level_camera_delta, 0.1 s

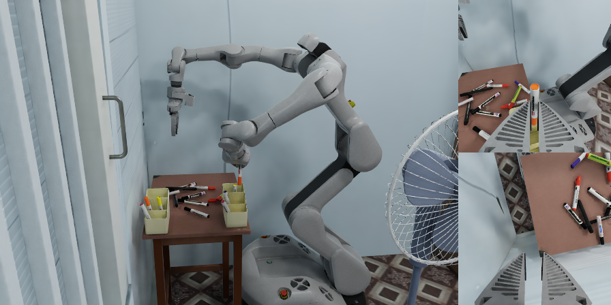R -281 642 2061, -8 100 -5, -10 -6 -99, 32. L 44 625 1568, 12 63 77, 99 2 -17, 13. Camera 870, 0 34 94, 100 0 0

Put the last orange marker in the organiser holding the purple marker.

R500500500500500500499 L496500494504496501493
